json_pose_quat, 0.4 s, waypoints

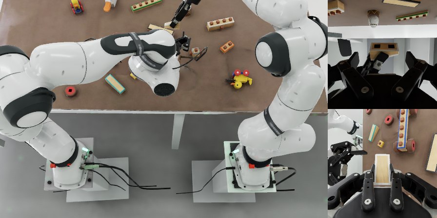R 482 -53 193, -48 56 -68, 79 -5 -61, 32. L 434 -49 198, 93 -8 -36, 9 100 0, 88. Camera -275 -21 1153, 36 0 -93, 1 -100 0
{"right": {"position": [0.482, -0.053, 0.193], "rotation": [0.401, -0.725, -0.559, 0.023], "gripper": 0.032}, "left": {"position": [0.434, -0.049, 0.198], "rotation": [0.565, 0.037, 0.824, -0.026], "gripper": 0.088}}

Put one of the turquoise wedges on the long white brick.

{"right": {"position": [0.482, -0.052, 0.193], "rotation": [0.402, -0.728, -0.555, 0.020], "gripper": 0.000}, "left": {"position": [0.429, -0.045, 0.202], "rotation": [0.565, 0.038, 0.824, -0.020]}}
